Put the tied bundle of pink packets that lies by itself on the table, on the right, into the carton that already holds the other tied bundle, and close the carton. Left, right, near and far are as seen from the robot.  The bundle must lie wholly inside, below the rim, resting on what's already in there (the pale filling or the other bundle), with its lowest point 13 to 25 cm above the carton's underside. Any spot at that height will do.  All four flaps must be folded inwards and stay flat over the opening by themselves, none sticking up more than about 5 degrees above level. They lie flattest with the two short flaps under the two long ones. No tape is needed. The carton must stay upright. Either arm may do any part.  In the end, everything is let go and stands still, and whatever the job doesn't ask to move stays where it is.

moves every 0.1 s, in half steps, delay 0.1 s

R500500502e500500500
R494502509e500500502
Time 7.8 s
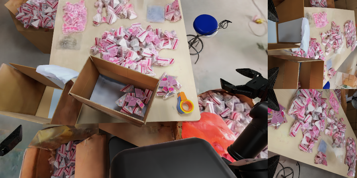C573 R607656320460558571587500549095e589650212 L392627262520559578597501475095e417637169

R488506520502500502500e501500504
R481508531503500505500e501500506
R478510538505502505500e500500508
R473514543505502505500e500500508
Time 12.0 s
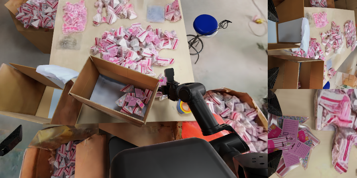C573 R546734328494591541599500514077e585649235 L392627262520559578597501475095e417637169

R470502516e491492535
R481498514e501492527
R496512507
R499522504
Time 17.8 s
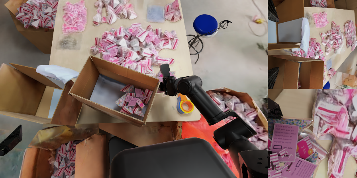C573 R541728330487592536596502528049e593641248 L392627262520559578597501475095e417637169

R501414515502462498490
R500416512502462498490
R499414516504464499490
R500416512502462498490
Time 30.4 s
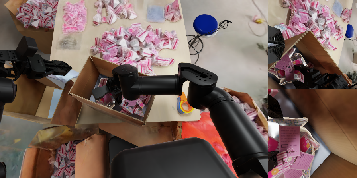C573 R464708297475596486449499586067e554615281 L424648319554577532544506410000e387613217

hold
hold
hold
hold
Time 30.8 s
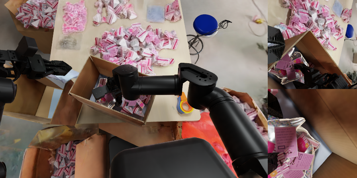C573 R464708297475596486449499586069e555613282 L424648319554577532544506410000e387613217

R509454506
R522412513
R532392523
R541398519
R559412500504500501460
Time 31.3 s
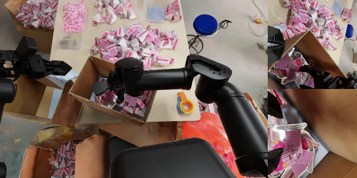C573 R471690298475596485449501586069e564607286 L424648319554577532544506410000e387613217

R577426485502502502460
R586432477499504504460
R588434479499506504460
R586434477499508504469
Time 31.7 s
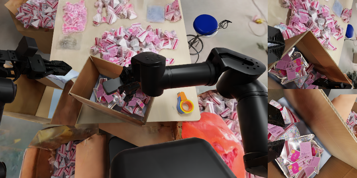C573 R487676293473595484451500587019e581601286 L424648319554577532544506410000e387613217

R588434477499508504482
R586432477499506504500
R586434477499508504500
R586434479501508504500
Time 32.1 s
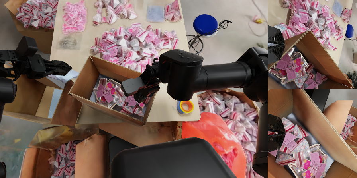C573 R504662286469594484456501590000e600595281 L424648319554577532544506410000e387613217

R588434477501508504500
R588436477499508504500
R588436477499508504500
R553462490502506502500
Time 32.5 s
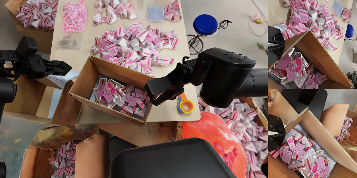C573 R521649280466592483459502591000e615590272 L424648319554577532544506410000e387613217

R520490504
hold
hold
hold
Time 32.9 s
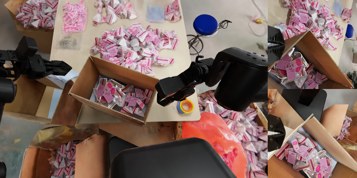C573 R524647280465593485461500592000e621588268 L424648319554577532544506410000e387613217

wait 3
R500512500 L502512498498504502500
R498524502 L504524499497508504500
R500530498 L504528499497510504500
R500530500 L505528497498510502500
R500530500 L505530497498510502500
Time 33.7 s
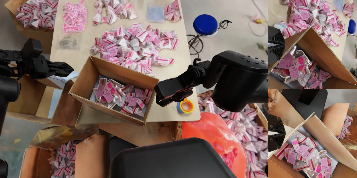C573 R523652281465593486461499592000e621590267 L425653319555579527538506408000e388613218

R500532500 L503530496498510502500
R500532500 L502528498498508502500
R500532500 L502528498497508504500
R491524504 L513524495497510504500
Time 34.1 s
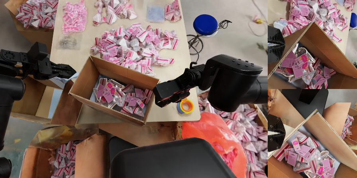C573 R523659281465593486461499592000e620592267 L425659319555581522531505405000e389615220

R480518506 L522518492498510502500
R476516507 L524516491498508502500
R476516507 L522514490498508502500
R476516507 L525514489498510502500
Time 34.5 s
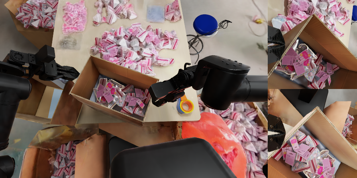C573 R519662283465593485461500592000e617595270 L429663317555582517525503403000e390616221

R474516507 L526514491498510502500
R476518507 L527514489498510502500
R476518509 L526514491500510502500
R485512505 L518508493500508502500
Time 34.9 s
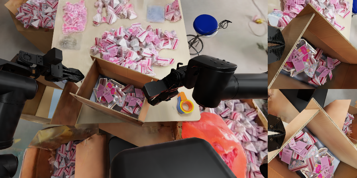C573 R514665285465593485461500592000e612597273 L434666315555583512518503402000e392617222

R485512503 L518510493498508502500
R482516507 L518514493500508502500
R478520508 L522518490498508502500e499496506
R478520508 L522520490497508504500e499496506
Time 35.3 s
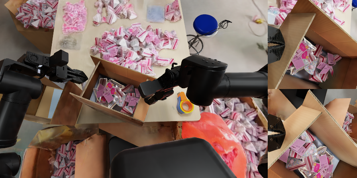C573 R511668286465593485461500592000e609599275 L438669313555583508513501401000e392618224

R476520505 L520518492499510504500
R476520505 L520516492500510502500
R478520506 L522518490498508502500
R478520508 L520520492498508502500
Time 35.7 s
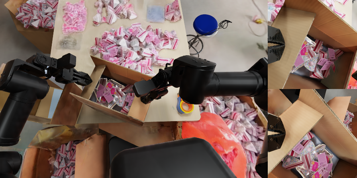C573 R506672288465593485461500592000e605601277 L442672312553585504506500400000e393619225

R485514505 L515512495498506502500
R487516503 L511514494
R487522505 L513520495
R485526503 L516526493
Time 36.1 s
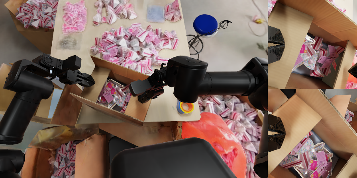C573 R503675289465593485461500592000e602603278 L445675311552585502504500400000e394620226

R485526503 L518528489
R483526503 L516526491
R483526505 L518526491
R487520503 L514522493
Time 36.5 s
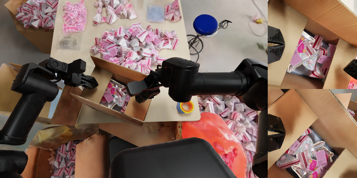C573 R500680290465593485461500592000e599604279 L448680310552585502504500400000e395621225

R502464513 L502466482
R511410525 L489410471
R516384552 L475386464
R522388564 L471392453
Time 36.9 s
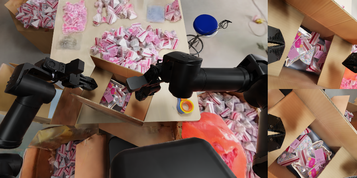C573 R502668293466592483460502592000e599599280 L447667304553585501503499400000e391616221

R527398577 L470406437
R530406586 L468414428
R519446557 L479454455
R505480524 L490490488
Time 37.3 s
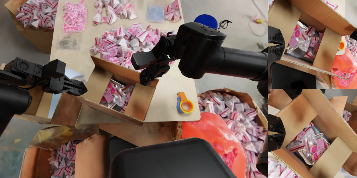C573 R507651307465593485461500592000e602590282 L441650293552585502503500400000e384606213

L501504496
hold
hold
R506500511 L497502487
R510500522 L493502476
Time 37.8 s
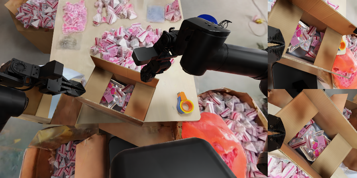C573 R507650307465593485460500592000e602589282 L442651291553585501503499400000e383604210

R512500531 L488502471
R512500531 L488502471
R512500529502500498500 L488504469502500500500
R512502529 L490504469
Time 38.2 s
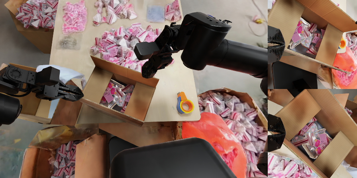C573 R509650313466593485460500592000e602588282 L439650286553585503504501400000e381599204

R512500529 L488506467
R512500531 L490506467
R508500522 L496504479
R505512513 L498514487
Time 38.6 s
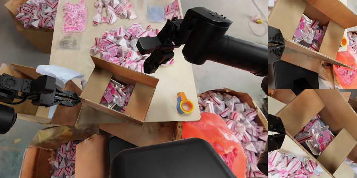C573 R511651318466593486461500592000e602588282 L437651281553585502504501400000e381600198

R504524509 L496522491
R504530509 L498528487
R504530509 L498528489
R502530509 L498528489
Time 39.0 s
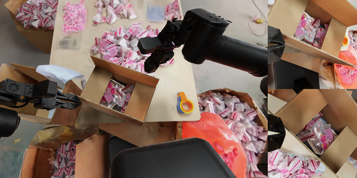C573 R512655320466593486460499592000e602589282 L437656279553585502503501400000e382603195

R504532509 L496528491
R505532507 L496528491
R504530509 L496528491
R501520504 L497518493
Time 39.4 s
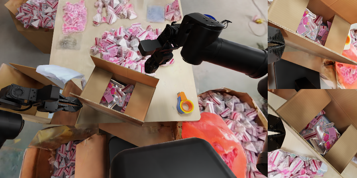C573 R513661322466593486460499592000e602591281 L436662277553585502503501400000e383605193

R496514491 L502512509
R492512480 L506510522
R489514473 L509510524
R491514474 L509510526
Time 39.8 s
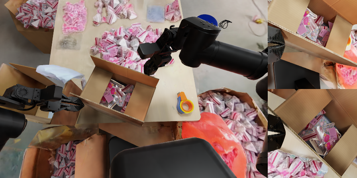C573 R511663319466593486461499592000e602593281 L438664280553585502503501400000e383605196

R491514472 L507510526
R491514472 L507510528
R491516472 L509510528
R491516474 L509510528
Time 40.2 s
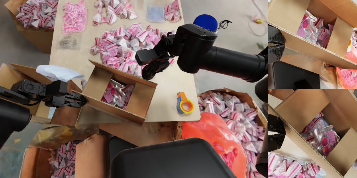C573 R509666314466593486461499592000e602594281 L439667285553585502503500400000e383605201

R495510483 L507504518
R495512483 L507506518
R492516480 L506514522
R491520474 L510516522
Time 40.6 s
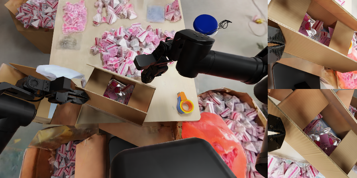C573 R508668311466593486461499592000e602596280 L441669289552585502503501400000e384609205

R491520476 L510516522
R491520476 L508516522
R491520476 L508516522
R493518476 L508512520
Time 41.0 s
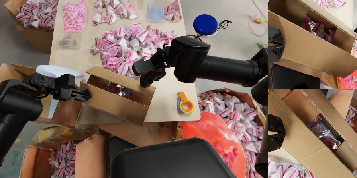C573 R507672307466593486461499592000e601598280 L442673293552585502504501400000e387614209

R494516480 L507510518
R493514482 L505510515
R495510487 L504508511
R494510489 L504508509
